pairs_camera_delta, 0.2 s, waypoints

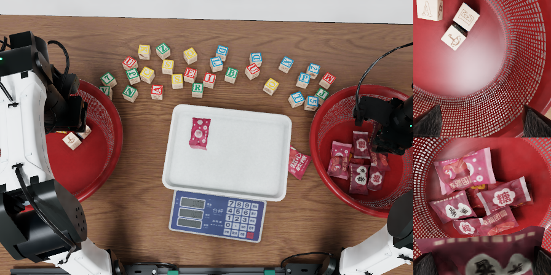R 406 0 819, -5 38 93, 43 -83 36, 68. L -303 -22 773, -3 36 93, 100 0 4, 62. Camera 913, 4 -35 -94

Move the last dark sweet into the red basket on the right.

R: position x=+67 y=+10 z=+20 rotation rx=+0.9 ry=+0.5 rz=-0.2 grip=-6 | L: position x=+0 y=+0 z=+0 rotation rx=+0.1 ry=+0.0 rz=+0.0
